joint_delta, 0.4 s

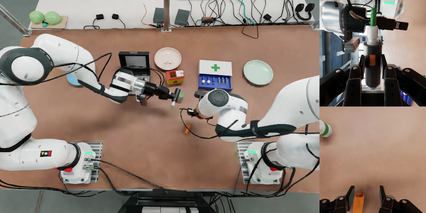R joints -13 2 71 -155 -15 157 87, 215 -166 91, 8 1 -100, -26 -96 -3, 47. L joints 3 44 -42 -123 -90 119 -112, 308 -28 180, -34 -94 0, -4 1 -100, 29. Camera -11 32 940, 33 2 -95, -1 -100 -3

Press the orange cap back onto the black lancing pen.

R698636348560337474741501 L500500500500500500500472
